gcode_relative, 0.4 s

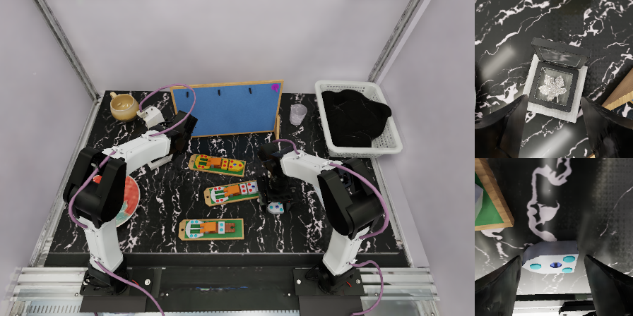R 233 -174 13, -2 -3 -100, 10 -100 2, 69. L 432 240 100, 56 65 -52, 75 -67 -2, 60. Camera -124 -21 889, 54 -2 -84, 0 -100 2

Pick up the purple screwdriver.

T1 G91 G1 X36.0 Y-9.5 Z44.2 A-3.0 B-6.9 C-6.6 S70.1
T2 G91 G1 X0.0 Y0.0 Z0.0 A0.0 B0.0 C0.0 S59.8
